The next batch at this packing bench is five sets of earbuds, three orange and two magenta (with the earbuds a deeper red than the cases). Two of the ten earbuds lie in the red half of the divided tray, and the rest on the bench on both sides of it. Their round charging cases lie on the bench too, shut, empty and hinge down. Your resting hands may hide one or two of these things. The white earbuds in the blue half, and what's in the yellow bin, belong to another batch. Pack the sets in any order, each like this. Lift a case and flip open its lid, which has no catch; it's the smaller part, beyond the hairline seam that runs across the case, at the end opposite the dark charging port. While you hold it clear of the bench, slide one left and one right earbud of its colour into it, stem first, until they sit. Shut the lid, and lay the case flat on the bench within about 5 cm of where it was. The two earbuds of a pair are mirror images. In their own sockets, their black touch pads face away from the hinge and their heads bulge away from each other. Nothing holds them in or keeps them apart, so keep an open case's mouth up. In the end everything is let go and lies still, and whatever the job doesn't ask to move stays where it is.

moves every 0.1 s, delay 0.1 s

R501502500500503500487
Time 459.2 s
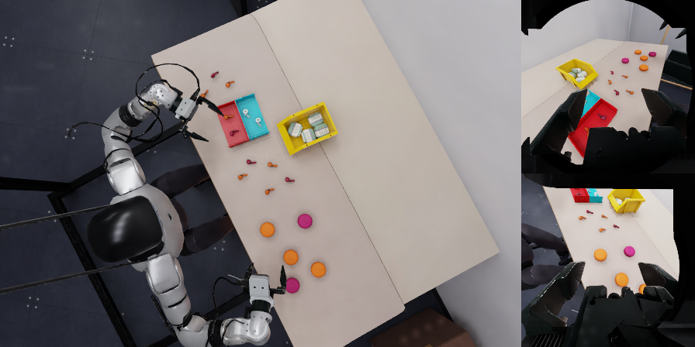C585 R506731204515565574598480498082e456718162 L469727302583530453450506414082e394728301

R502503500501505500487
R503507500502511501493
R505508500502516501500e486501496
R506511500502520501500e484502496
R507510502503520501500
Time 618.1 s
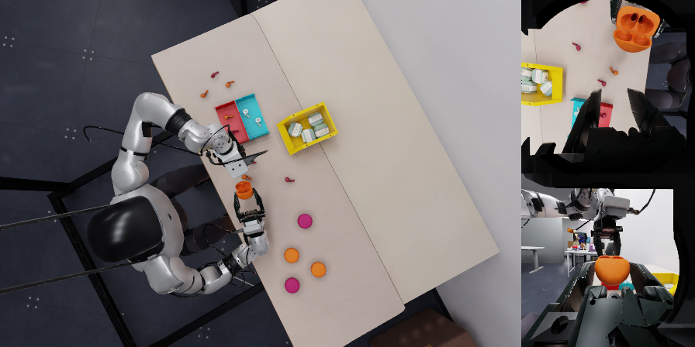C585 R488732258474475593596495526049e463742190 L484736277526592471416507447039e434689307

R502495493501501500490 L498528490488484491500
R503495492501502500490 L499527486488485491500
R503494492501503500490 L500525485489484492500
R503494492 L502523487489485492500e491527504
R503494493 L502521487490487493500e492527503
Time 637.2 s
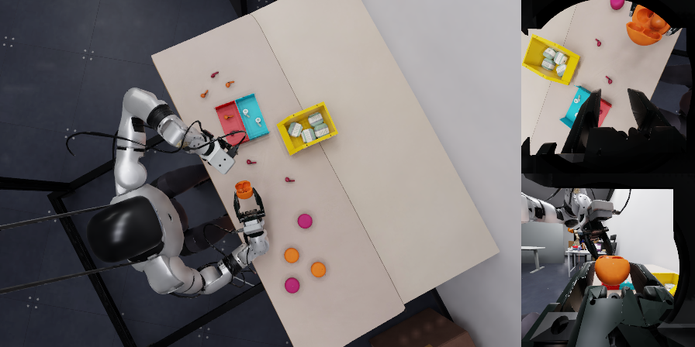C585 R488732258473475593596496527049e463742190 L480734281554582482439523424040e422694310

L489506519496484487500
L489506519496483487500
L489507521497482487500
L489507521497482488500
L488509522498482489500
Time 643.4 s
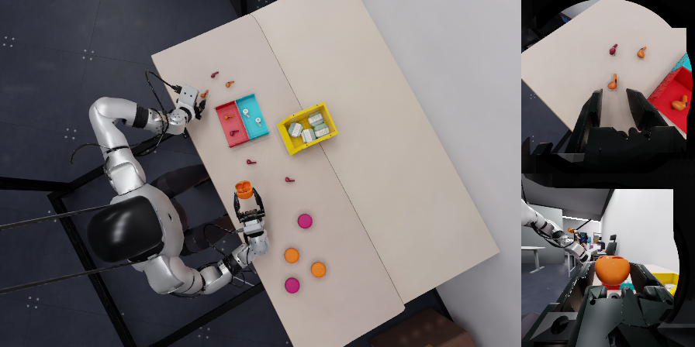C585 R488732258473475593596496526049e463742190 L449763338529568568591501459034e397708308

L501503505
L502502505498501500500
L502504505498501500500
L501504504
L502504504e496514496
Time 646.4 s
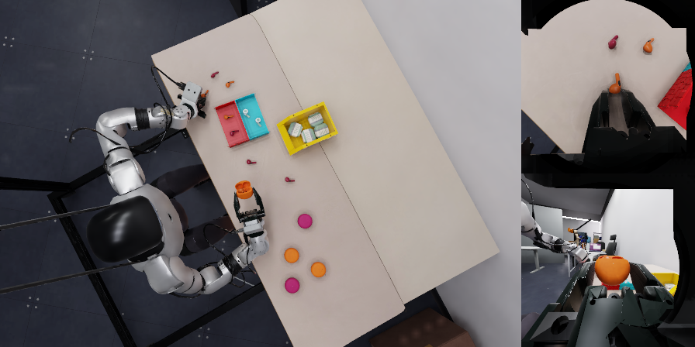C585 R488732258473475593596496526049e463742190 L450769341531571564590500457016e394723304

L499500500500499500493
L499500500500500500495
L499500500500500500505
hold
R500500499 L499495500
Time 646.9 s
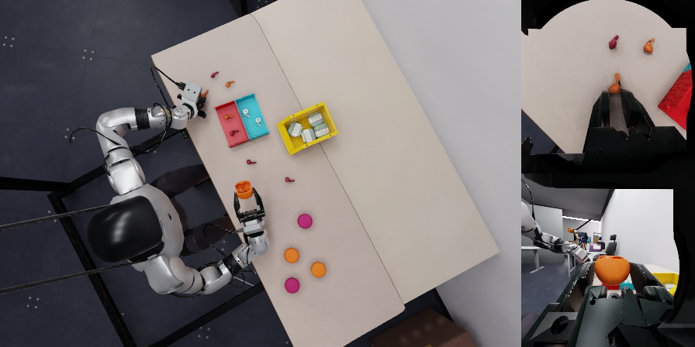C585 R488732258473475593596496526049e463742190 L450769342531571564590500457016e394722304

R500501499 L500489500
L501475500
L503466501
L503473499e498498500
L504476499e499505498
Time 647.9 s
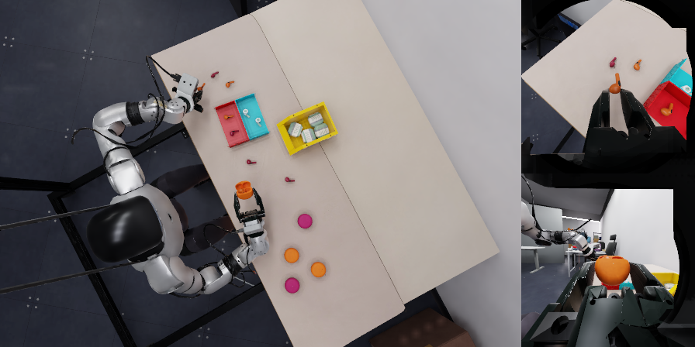C585 R488732258473475593596496526049e463742190 L450754342530571564590500457016e394720304

L502487500
L500488501
L499490502
L499490502
L498490501
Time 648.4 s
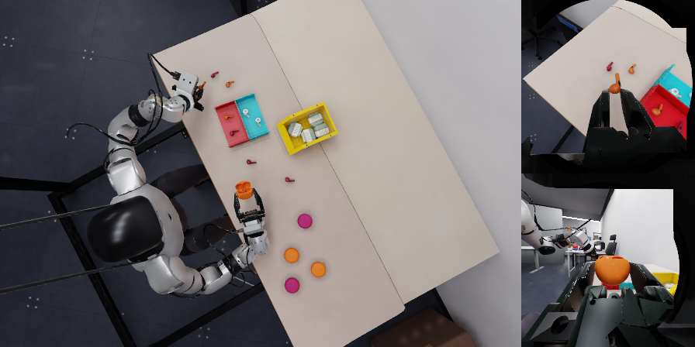C585 R488732258473475593596496526049e463742190 L451749342531571564590499457016e399730302

L498493500
L498496500
L499497500
L501498499
L502498498
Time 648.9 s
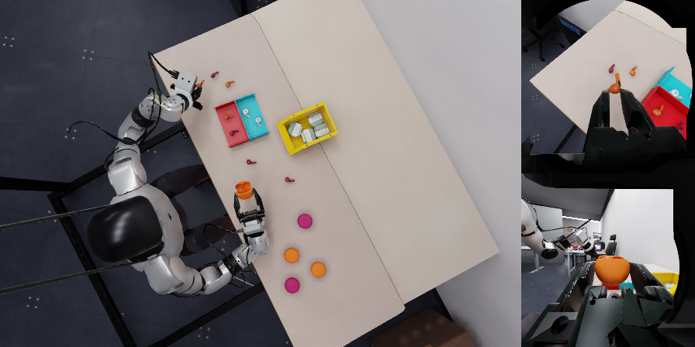C585 R488732258473475593596496526049e463742190 L450748342530570565591500457016e403734300

L502498499
L501498499
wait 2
L502499499500501500500e501500500
L507499498500502499500e502500501
L515499495499505497500e505500502
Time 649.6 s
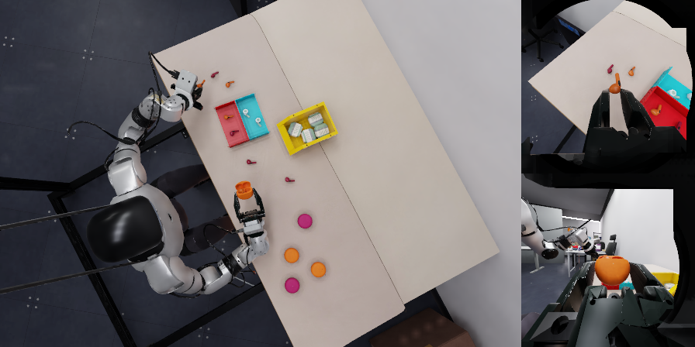C585 R488732258473475593596496526049e463742190 L451747342532570565590499457016e403734300

L523500491499508496500e508499503
L531499488499511495500e511499503
L537498485499514494500e513498504
L542496481499516493500e516497505
L546495476500518493500e518497505
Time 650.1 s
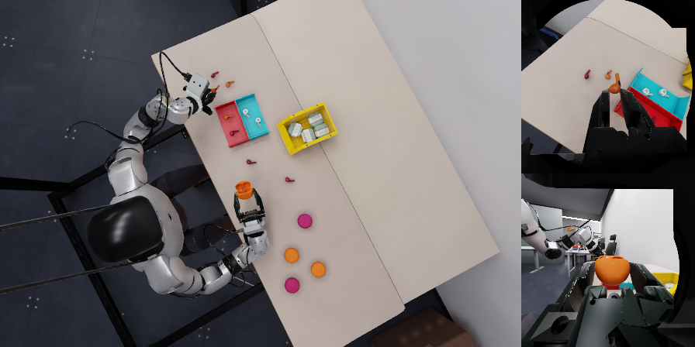C585 R488732258473475593596496526049e463742190 L465745337548567557581490442016e408733302

L550492470500521492500e520495505
L552490465500523492500e522494505
L553488459501525491500e523492505
L552486454502527491500e524490505
L549484449503529491500e525488504
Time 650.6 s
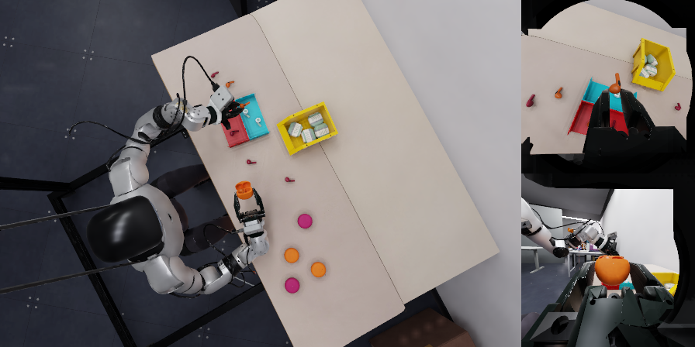C585 R488732258473475593596496526049e463742190 L489739321575556535554480418016e418730304

L546483445504530492500e527486504
L541483441505531493500e527484503
L535484438507532494500e527481502
L528486437508533495500e525480501
L521488437509533495500e524478500
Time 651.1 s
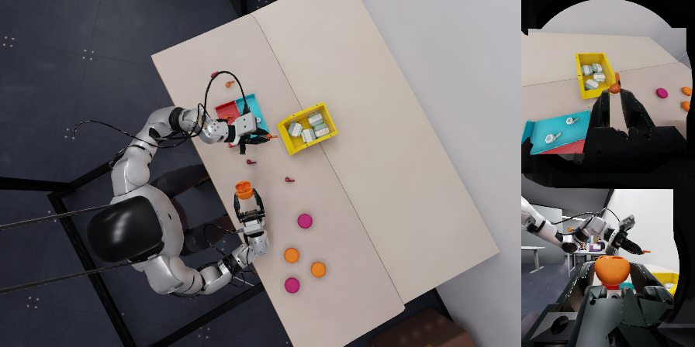C585 R488732258473475593596496526049e463742190 L508729295590544497505482402016e430723306

L514492439511533497500e523476499
L508495443513532498500e521474498
L502499449514532500500e520472497
L496504455515531502500e517471496
L492507463517530503500e515470495
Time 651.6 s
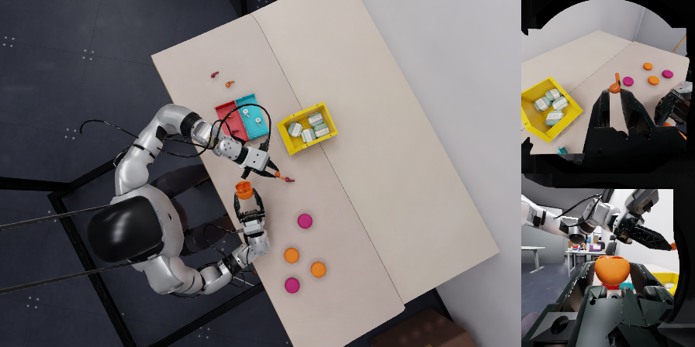C585 R488732258473475593596496526049e463742190 L513724267579544458453500411016e440711305

L488511471518528504500e513470494
L486513481519526506500e510470493
L484514491520524507500e508470492
L483514500521521509500e506471491
L483513508522518510500e504471491
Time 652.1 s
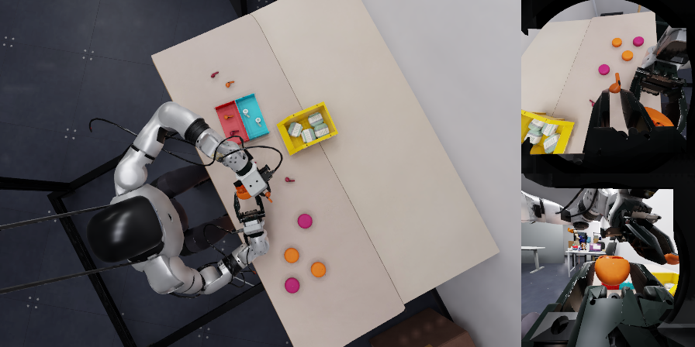C585 R488732258473475593596496526049e463742190 L505728254552564444419515443016e444697303

L483511516522515510500e502472491
L482509522521513512500e500473491
R501499501 L480508527521511513500e498475491
R502499501 L480505529520509514500e497477491
R502499501 L479502531519506515500e496479491
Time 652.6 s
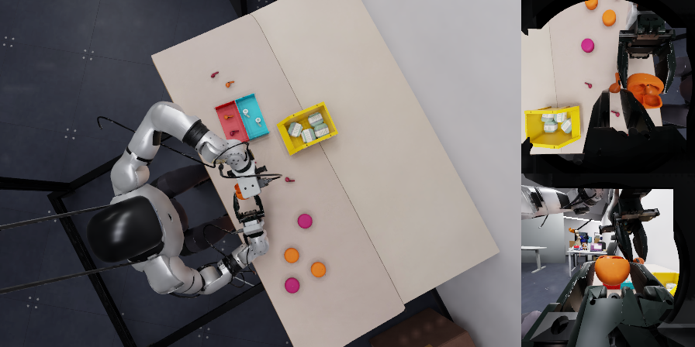C585 R488732258472475593596496528049e463742190 L497731262529587459407516467015e444685299

R502499501 L480499531518504515500e496480491
R502499501 L482496532517502513500e495482492
R500499500 L487491532515500509500e494484492
L488489530514499508500e493485493
L490488528512497507500e494487494
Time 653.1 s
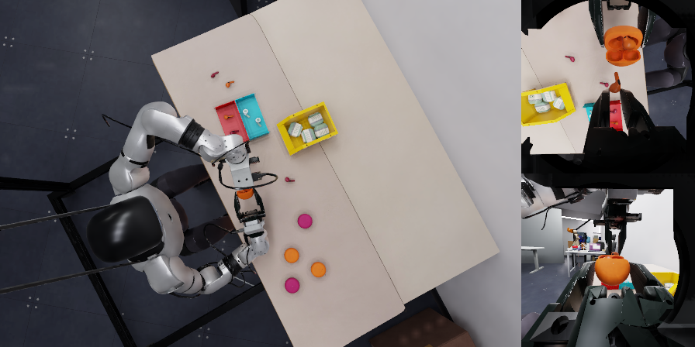C585 R488732258474475593596496526049e463742190 L487730273507598480403502476015e442676296

L492489524511497505500e495490495
L494490520509497504500e496492496
L497491516507498502500e497494496
L500493511505498501500e498495497
L503494507503498499500e499497498
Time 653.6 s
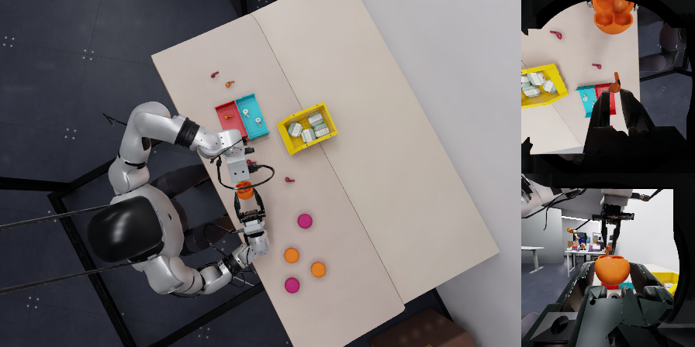C585 R489732258474475593597496526049e463742190 L482727281498600492403496475015e440673294

L504495505502498498500
L505495504502499497500
L505495504502499497500
L505496503502499498500
L505496503
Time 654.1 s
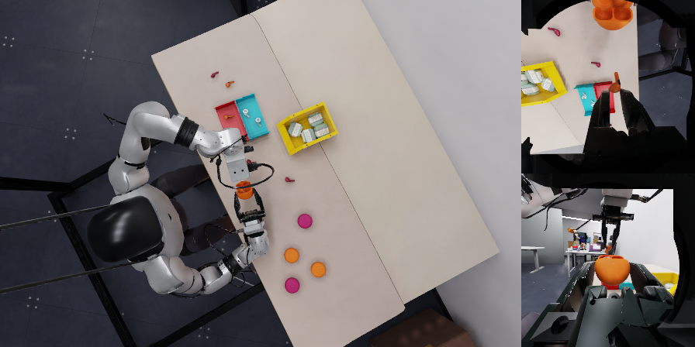C585 R488732258474475593596496526049e463742190 L482727282497600493404495474015e440672294

L505496503502499498500
L506496504502499498500
L506496504502499498500
L506496504502499497500
L505496503502499498500
L505496503
L505496503
L505496503502499497500
L505496503502499497500
L505496503
L505496503
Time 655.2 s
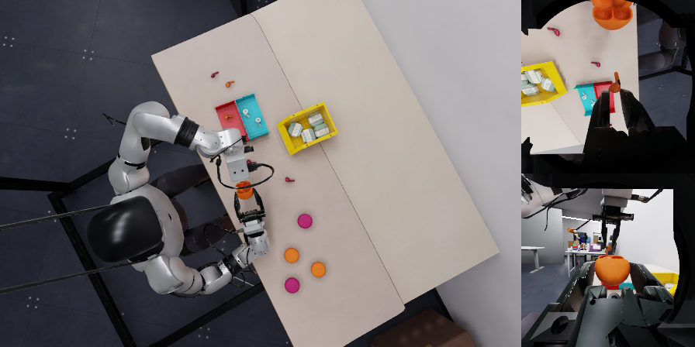C585 R488732258473475593596496526049e463742190 L482727282497600493403495474015e440672294

L505495503
L505495503
L505495503
L505496503
L505496503
L505497503
L505497503
L504497503
L504497502
L504497502
L505496499
L506494497
L508491489
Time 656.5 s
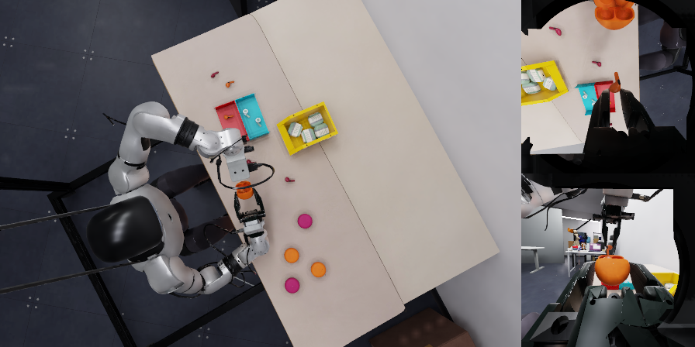C585 R488732258473475593596496526049e463742190 L482727282498600494403496474015e440672293

L511487483
L512485477
L512484477
L512486477499498497500
L511488480499498497500
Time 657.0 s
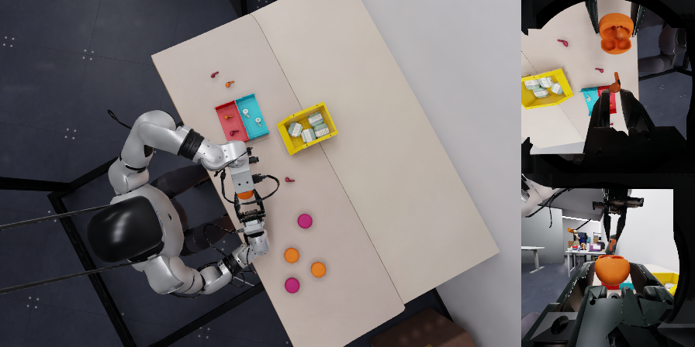C585 R488732258473475593596496526049e463742190 L486723274498600496403497475015e444670288

L508491486
L507494488e503495487
L507496489e503495486
L507498492
L506500496
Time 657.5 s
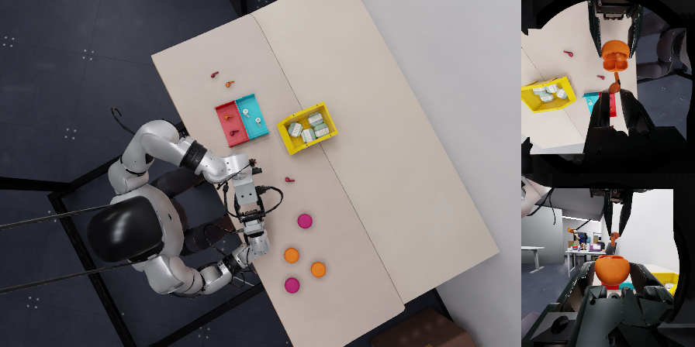C585 R488732258473475593596496526049e463742190 L488721267499600495403497474015e446668282

L506500495
L505501495
L505502496
L505503496
L505503496
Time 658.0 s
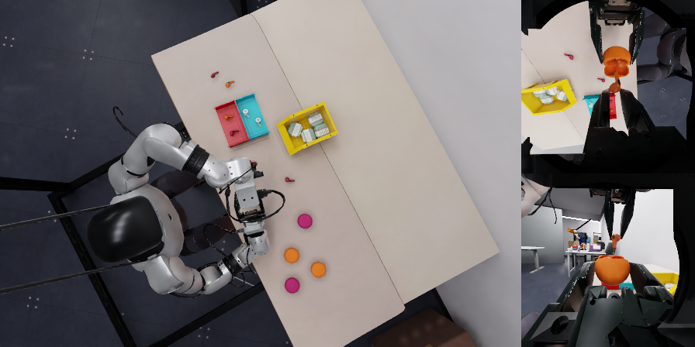C585 R488732258473475593596496526049e463742190 L489722265499600495403498474015e447669280

L504502497
L504500499
L504499500
L503498500
L503498500
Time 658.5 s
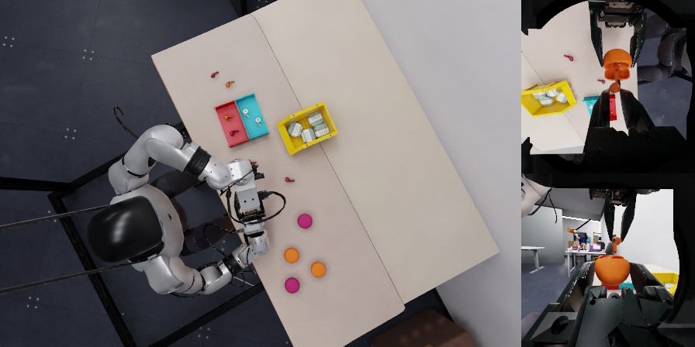C585 R488732258473475593596496526049e463742190 L489723264499600495403498474015e448669280

L503498500
L503498500
L503498500
L503498500
L502499500
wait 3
L502502498
L504504497
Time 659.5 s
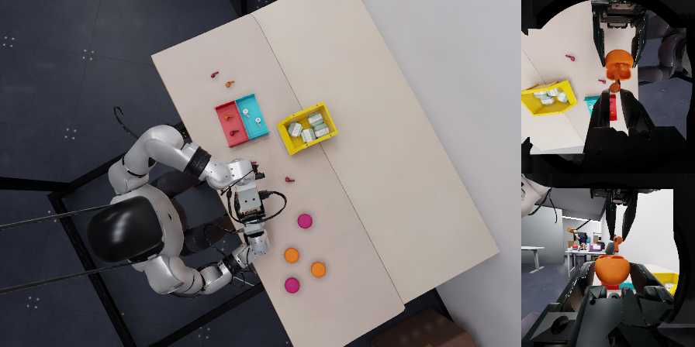C585 R488732258473475593596496526049e463742190 L490723264500600495404499473015e448669280

L504505497
L504504497
L504505496
L503505496
L502504497
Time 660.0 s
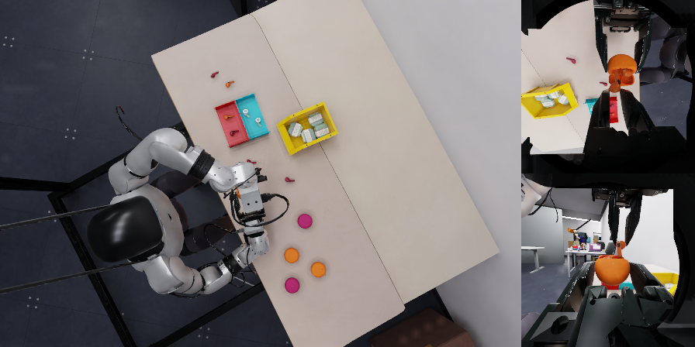C585 R488732258473475593596496526049e463742190 L491725262500600495404499474015e450671278

L500503497
L500502497
L498502497
L496502497
L495501497
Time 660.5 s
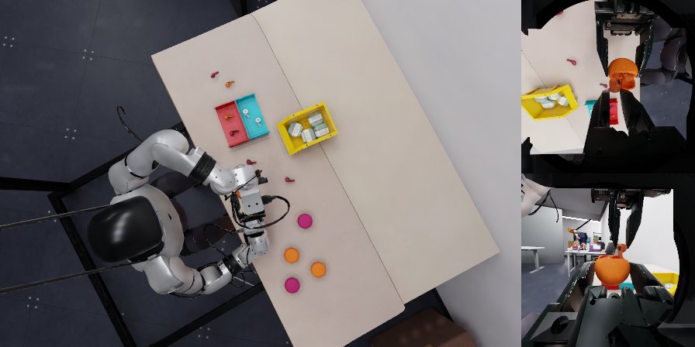C585 R488732258473475593596496526049e463742190 L492726261501600495404499473015e450671278

L495500498
L497498499
L497498499
L498498499
L499498499
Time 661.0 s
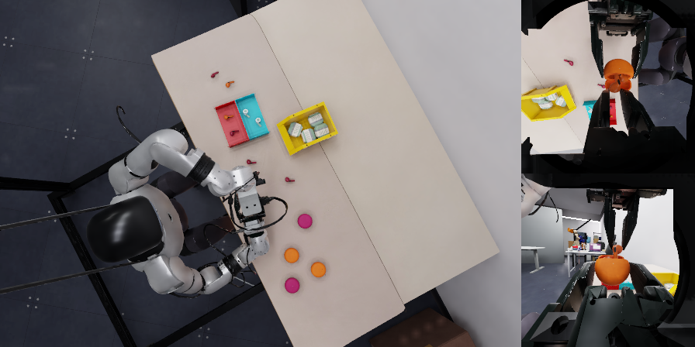C585 R488732258473475593596496526049e463742190 L490727261500600495404499473015e450671278

L501498499
L502497498
L502498498
L502498498
L501499498
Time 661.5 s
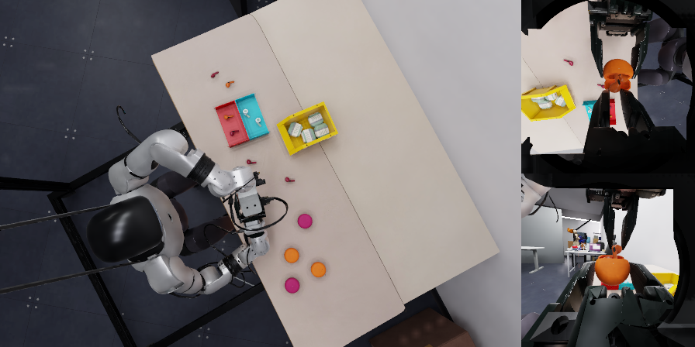C585 R489732258474475593596495526049e463742190 L490726260500600495404498472015e450671278

L501499498
L501499499
L501499499
L501499499
L501499498
L501499498
L501499499
L501499499
L501499498
L501498498
L501498498
L501499498
L501499498
L501498498
L501499499
L501499498
L501499498
L501499498
L501499499
L501499499
L501499498
L501499498
L501499499
L501499499
L501499498
L501500497500503499500
L501501496
L501502496
L501503496
L500503496498502500500
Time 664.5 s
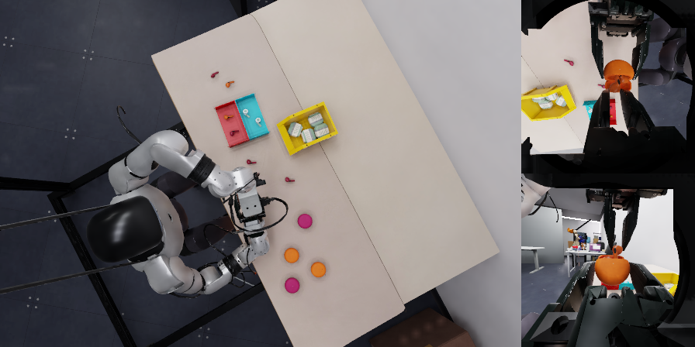C585 R488732258474475593596496526049e463742190 L490727260500600496404499472015e450671278

L501504496496502499500
L501504496495502499500
L501504495494502499500
R499498500 L501505495495502499500
R499497500 L500500500500500500500
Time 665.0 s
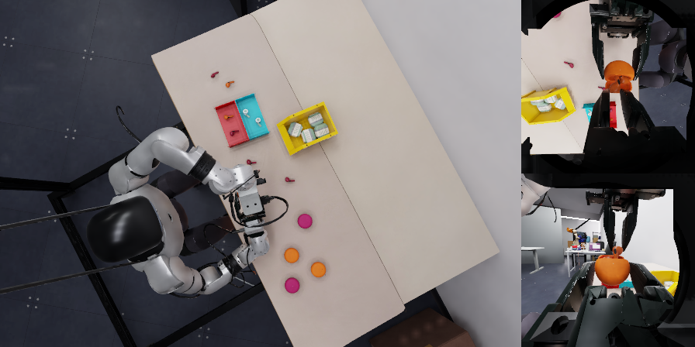C585 R489733258474476594597497526049e463742190 L491728260501600491404498472015e450672279

R499496500 L500500500500500500500
R499496500
R499496500
R499496500
R499496500 L499498499501502501500
R499496500 L498497499502503503500
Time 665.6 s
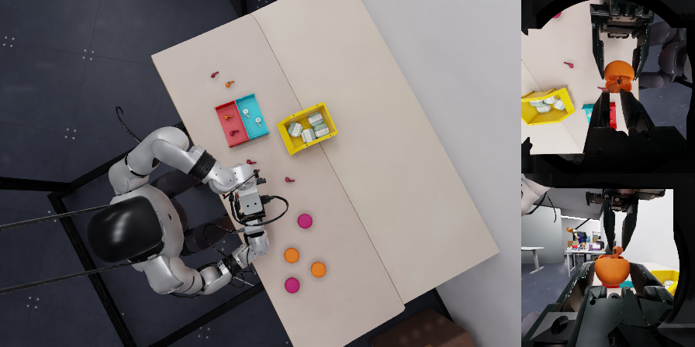C585 R489733258474476594597497526049e463742190 L491728260501600491404498472015e450672279

R500496500 L498497499502502503500
R500497500 L499498498
R500498500 L499499498
R501498500
hold
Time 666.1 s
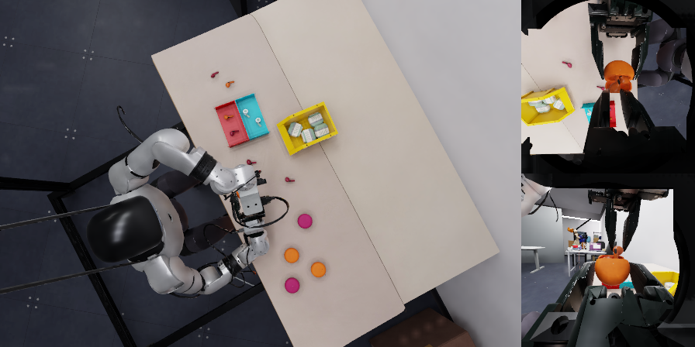C585 R488732258473475593596496526049e463742190 L490728260498600492404496473015e451672278

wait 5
L500500498
L500501498501502500500
L500502497
L500503497
L499504497499502500500
L499505496
L499506496497502500500
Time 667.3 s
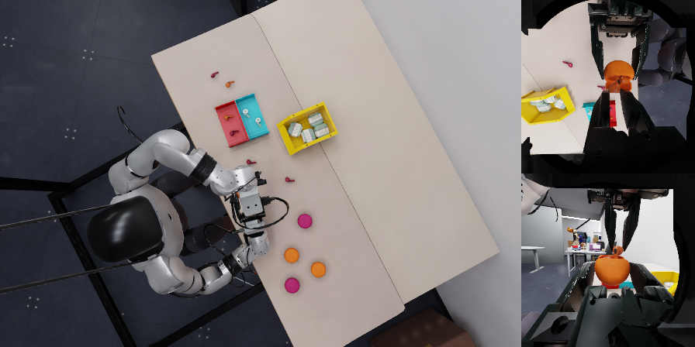C585 R488732258474475593596496526049e463742190 L491728260499600493404497474015e451672278

R500498500 L500507496495501500500
R499497500 L500500500500500500500
R499496500 L500500500500500500500
R499496500 L499500501
R499497500
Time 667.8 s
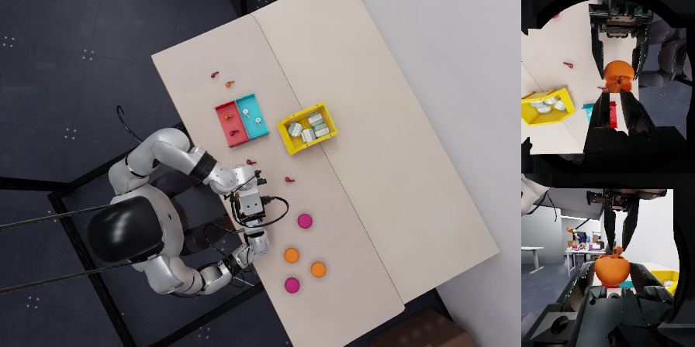C585 R489733258474476594597497526049e463742190 L491728260500600492404497473015e451672279

R499497500
R499497500
R499498500
R499497500 L499500501
R499497500 L499498503
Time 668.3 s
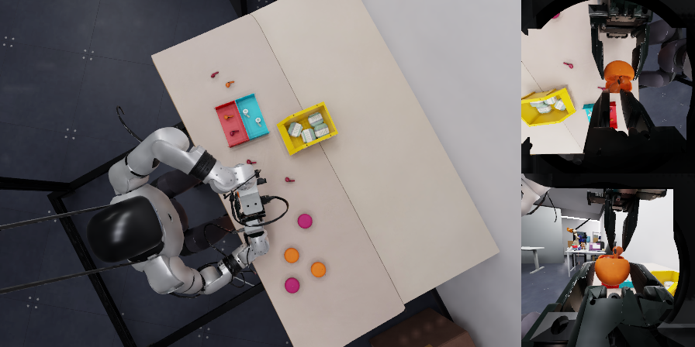C585 R489733258474476593597497526049e463742190 L491728260500600491404497474015e450672279

R499498499 L498495505501500501500
R499498499 L496492508
L497491509503500501500
L497492510
R502501499 L498495508
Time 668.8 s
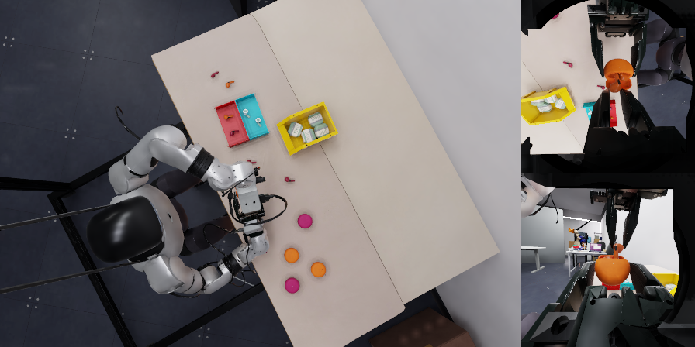C585 R488732258473475593596495527049e463742190 L490726262499600491403496475015e449671280

R502501499 L499496507
R502501499 L499497506
R502501499 L499498505
R502501499 L499499504
R502501499 L500499504
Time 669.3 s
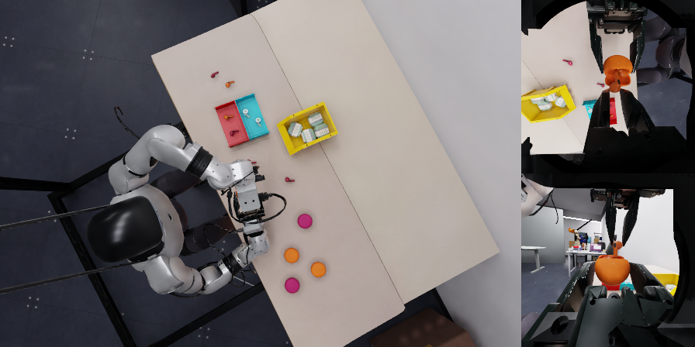C585 R488732258473475593596495527049e463742190 L489725262498600492403496475015e449670280

R502501499 L500498504
R502501499 L500498504
R502501499 L500498504
R501501499 L500498505
L500499505
L500499504
L500499504
L500499504
L500499504
L500499504
L500499504
L500499503
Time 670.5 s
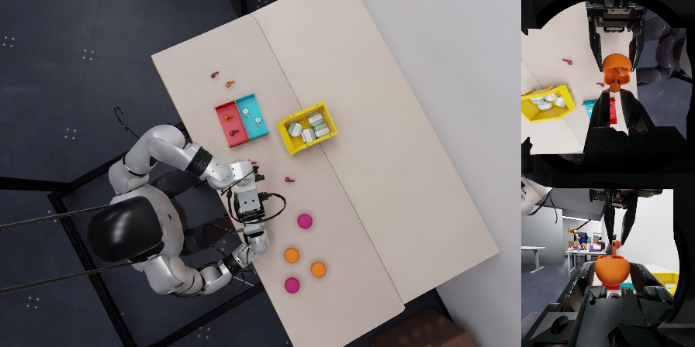C585 R488732258473475593596496527049e463742190 L489725263498600492403496475015e449670280

L500499502
hold
hold
L502499501501500500500
L505499500502500499500
L506501498
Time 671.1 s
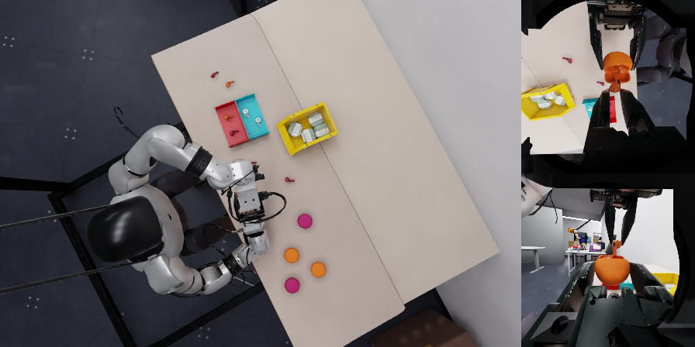C585 R488732258473475593596495526049e463742190 L489725263498600493403497474015e449670280

L504504496
L503505496
L502506496
L500504495
L499503494
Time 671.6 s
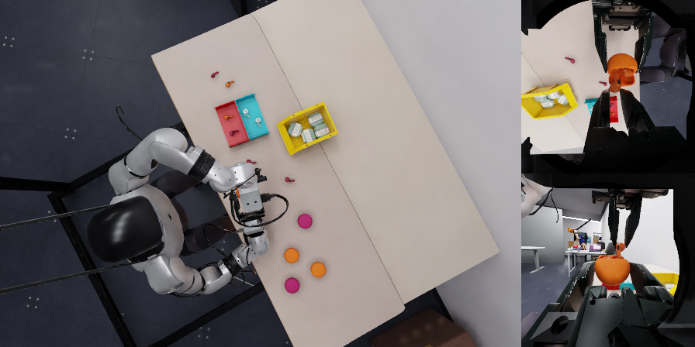C585 R488732258473475593596496526049e463742190 L491726263500600496403498474015e450671279

L498502494
L496502494
L495502494
L495501494
L496500495
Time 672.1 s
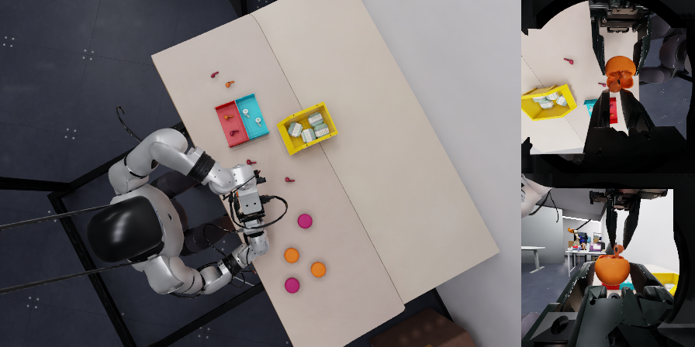C585 R488732258473475593596495526049e463742190 L490726262499600496403498474015e450671278

L497499496
L498499497
L499499497
L500499496
L501499496
L501499496
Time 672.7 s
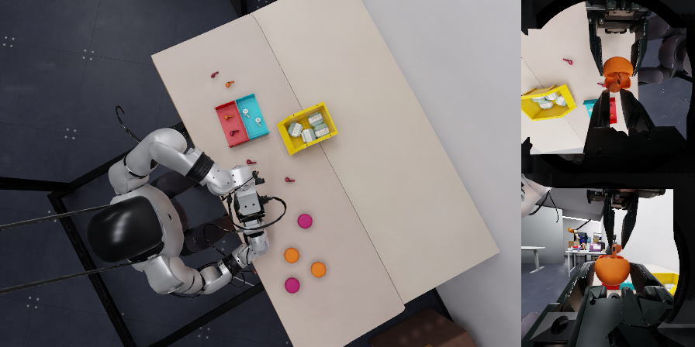C585 R488732258473475593596496526049e463742190 L490726261499600496403498474015e450670278

L501499496
L500500496
L500500496
L499500496
L500500497
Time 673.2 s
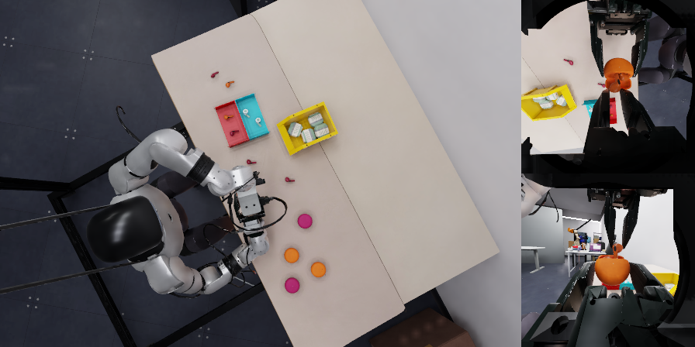C585 R488732258473475593596496526049e463742190 L490726261500600496403498474015e450670278

L499500497
L499500497
L499500497
L499500497
L499500497
L499500497
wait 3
L500501498
L500502497
L500502497
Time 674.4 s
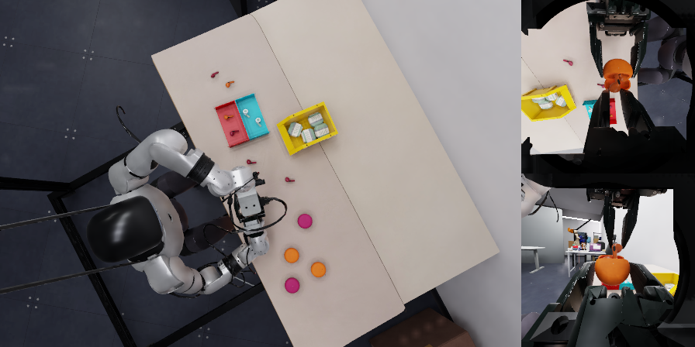C585 R488732258473475593596495526049e463742190 L490726260499600495404498474015e450670278

L500503497
L500504497498500500500
L501505497
L501505497496501500500
L501504498495501499500
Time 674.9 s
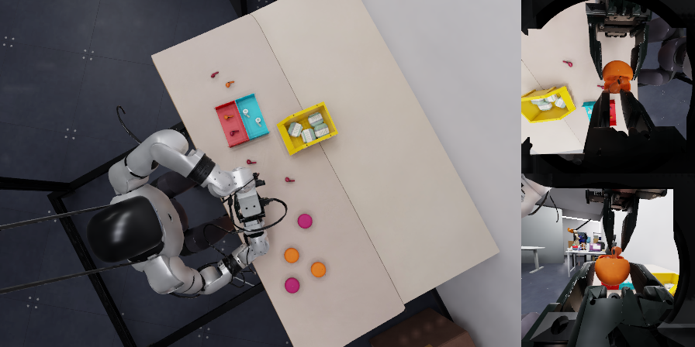C585 R488732258474475593596495526049e463742190 L490727260499600494404498473015e450671278

L502504498494501499500
L502505498495501499500
L502504498496501499500
L501503498497500499500
L500502498
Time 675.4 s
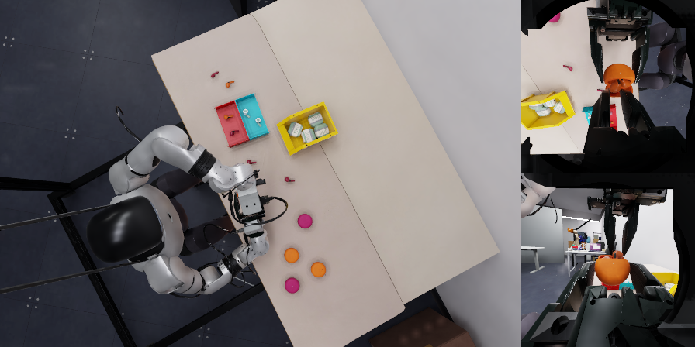C585 R488732258474475593596496526049e463742190 L490729259501599488403498474015e450672280

hold
hold
hold
L501501499499501500514
hold
